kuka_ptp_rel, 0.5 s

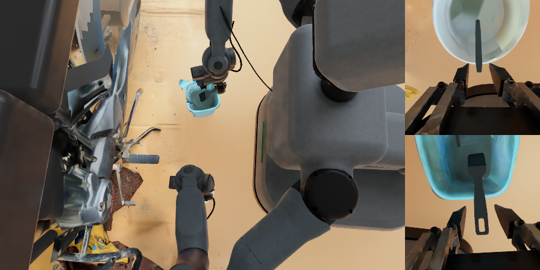R joints -155 -46 65 119 136 -12 48, 213 -229 171, -8 -10 -99, 27 -96 7, 47. L joints 159 46 -75 -111 -155 16 -49, 217 189 168, -24 1 -97, -2 -100 0, 32. Camera 253 251 1383, 1 -22 -98, -100 -7 0

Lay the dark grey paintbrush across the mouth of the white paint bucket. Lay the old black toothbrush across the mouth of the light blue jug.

R: PTP_REL {A1 1.01, A2 -2.03, A3 -2.16, A4 -0.44, A5 0.97, A6 1.83, A7 -1.61}
R: GRIP(0.0)
L: PTP_REL {A1 -1.44, A2 1.58, A3 2.74, A4 0.11, A5 -0.22, A6 -1.14, A7 2.36}
L: GRIP(0.0)
